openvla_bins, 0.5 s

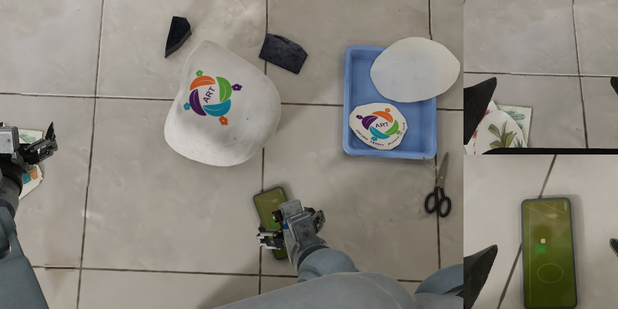R 112 136 1270, -17 -25 95, 94 -35 7, 101. L -419 -65 1183, -2 -66 75, 100 -1 2, 101. Camera 1362, 0 -21 -98

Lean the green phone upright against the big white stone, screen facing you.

125 131 140 128 128 128 255 128 128 128 128 128 128 255
